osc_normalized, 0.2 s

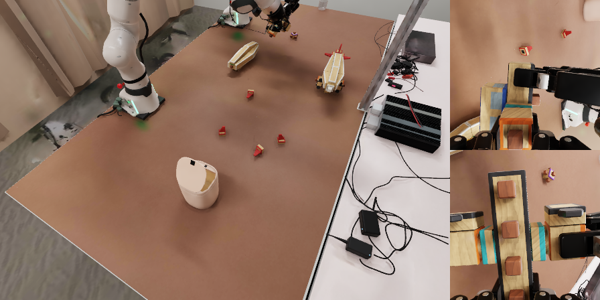R 488 73 266, 24 65 -72, 27 67 70, 32. L 456 126 299, -23 -72 -66, -12 -65 75, 32. Camera 861 -1146 848, -33 52 -78, 87 50 -3

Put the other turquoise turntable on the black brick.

[0.003, -0.001, 0.003, 0.000, 0.000, 0.000, 1.00, 0.058, 0.076, 0.123, 0.031, -0.019, -0.018, 1.00]
